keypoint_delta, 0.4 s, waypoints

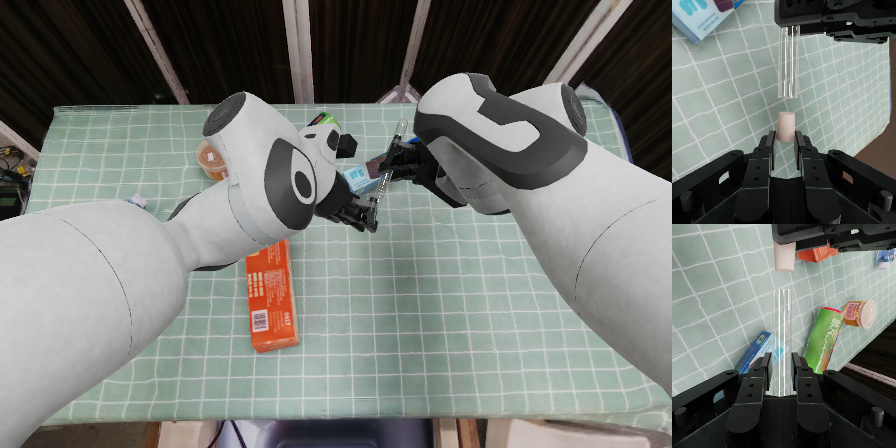R 117 671 364, -54 82 19, -78 -57 26, 19. L 62 668 259, 56 82 -9, 79 -57 -25, 18. Camera 844, 2 93 36, 100 -2 0

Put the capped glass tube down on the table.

R500500500485489505514511495 L506502512487511504515490495
